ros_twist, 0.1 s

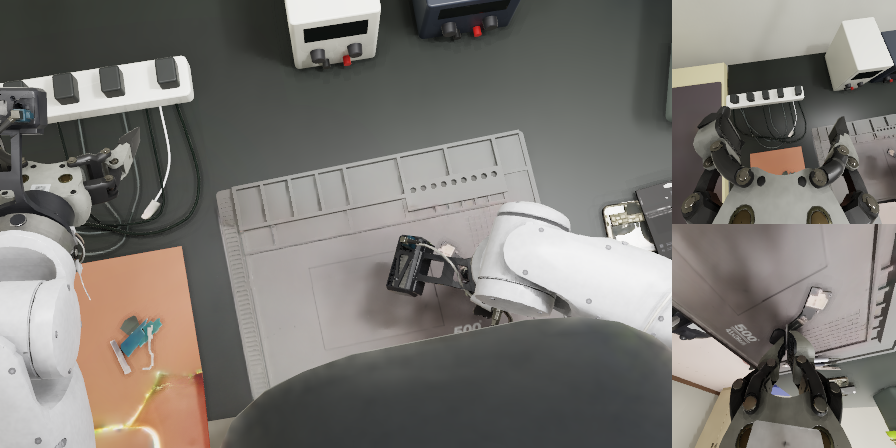R 264 -175 19, -1 0 -100, 91 -41 -1, 1. L 459 250 280, 81 -10 -57, -13 -99 -1, 121. Camera 190 26 1078, 17 -3 -99, -16 -99 0

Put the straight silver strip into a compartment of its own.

right_twist: {linear: {x: 0.011, y: 0.002, z: 0.088}, angular: {x: 0.00, y: 0.00, z: 0.00}}
right_gripper: {position: 0.000}
left_twist: {linear: {x: 0.000, y: 0.000, z: 0.000}, angular: {x: 0.00, y: 0.00, z: 0.00}}
left_gripper: {position: 0.121}
